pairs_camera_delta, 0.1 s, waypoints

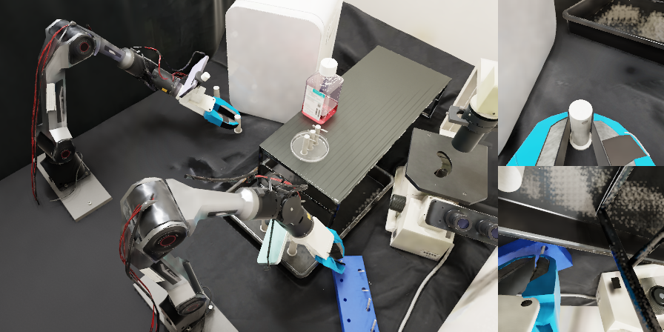R 215 227 910, 54 49 68, 34 -87 36, 3. L -40 -140 1207, 85 45 28, -21 77 -60, 19. Camera 904, 0 -62 -79

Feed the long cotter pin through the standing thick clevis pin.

R: position x=+2 y=+1 z=+0 rotation rx=-0.1 ry=+0.0 rz=+0.1 grip=-3 | L: position x=-8 y=-5 z=-4 rotation rx=+0.0 ry=+0.1 rz=-0.1 grip=+12
